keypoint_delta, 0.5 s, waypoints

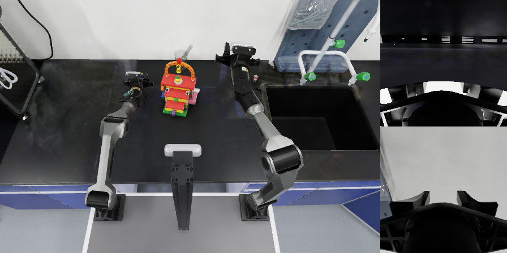R 182 618 704, 0 5 100, -99 -11 1, 49. L -261 992 900, 2 19 98, -100 1 2, 52. Camera 1038, 2 87 50, 100 -2 0

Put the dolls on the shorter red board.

R501499500503501500494500499 L500522517495500500504501500
